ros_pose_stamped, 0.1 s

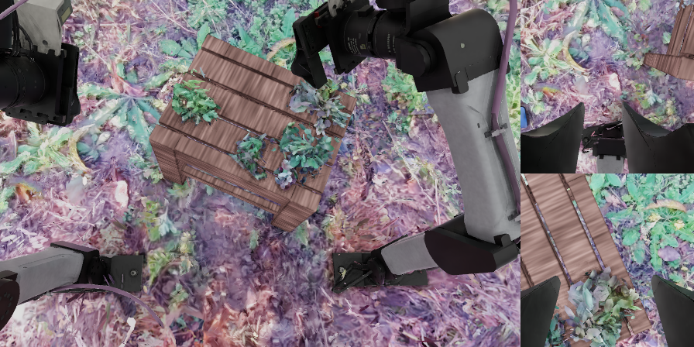R 330 -115 327, 52 54 -66, 68 -73 -7, 87. L 232 258 338, 53 -8 -85, -22 -97 -5, 36. Camera -19 10 850, 27 -6 -96, -2 -100 6
right_pose: {position: {x: 0.3297, y: -0.1151, z: 0.3267}, orientation: {x: -0.854, y: -0.319, z: -0.369, w: 0.180}}
right_gripper: {position: 0.0868}
left_pose: {position: {x: 0.2317, y: 0.2581, z: 0.3380}, orientation: {x: 0.954, y: -0.115, z: 0.278, w: 0.009}}
left_gripper: {position: 0.0360}

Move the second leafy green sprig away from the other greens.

right_pose: {position: {x: 0.2434, y: -0.1161, z: 0.3320}, orientation: {x: -0.886, y: -0.288, z: -0.329, w: 0.151}}
right_gripper: {position: 0.0866}
left_pose: {position: {x: 0.2318, y: 0.2579, z: 0.3382}, orientation: {x: 0.953, y: -0.116, z: 0.278, w: 0.009}}
left_gripper: {position: 0.0355}
